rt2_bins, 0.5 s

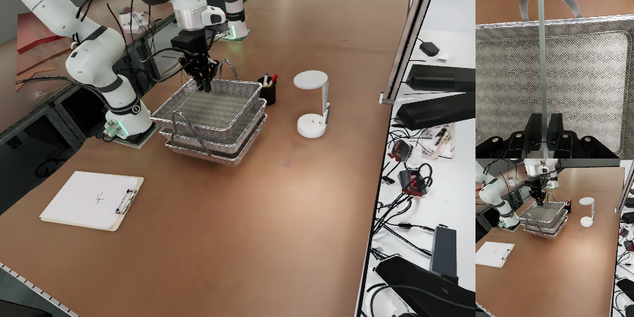R 405 32 285, -1 0 -100, 100 -6 -1, 5. Camera 874 -568 739, -37 57 -74, 90 43 -12

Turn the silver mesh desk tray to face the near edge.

0 123 134 110 129 127 136 255
